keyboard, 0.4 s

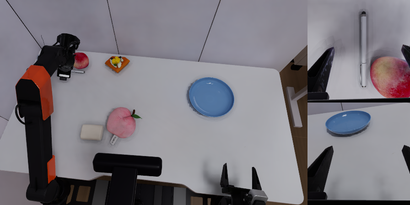R 295 695 88, 12 5 99, 98 12 -13, 93. L -401 755 534, -44 81 40, 9 -41 91, 93. Camera 809, 1 90 43, 100 -1 0

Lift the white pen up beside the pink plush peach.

L> a2 f2 x2
